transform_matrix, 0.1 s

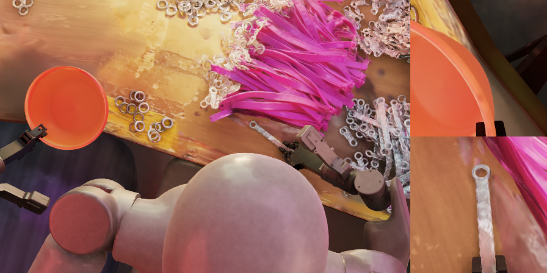R 254 -104 15, 26 67 -69, 92 -38 -2, 12. L 105 481 92, 62 -20 -76, -63 45 -63, 8. Camera 70 60 1047, 15 4 -99, 28 -96 0
right matrix: 0.274 0.924 0.265 0.254 0.636 -0.381 0.671 -0.104 0.721 -0.015 -0.693 0.015; gripper: 0.012
left matrix: -0.471 -0.627 0.620 0.105 -0.869 0.453 -0.201 0.481 -0.155 -0.634 -0.758 0.092; gripper: 0.008

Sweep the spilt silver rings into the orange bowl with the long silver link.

right matrix: 0.201 0.957 0.208 0.240 0.649 -0.289 0.704 -0.070 0.734 -0.007 -0.679 0.042; gripper: 0.000
left matrix: -0.680 -0.484 0.551 0.042 -0.708 0.627 -0.324 0.445 -0.189 -0.610 -0.769 0.085; gripper: 0.000
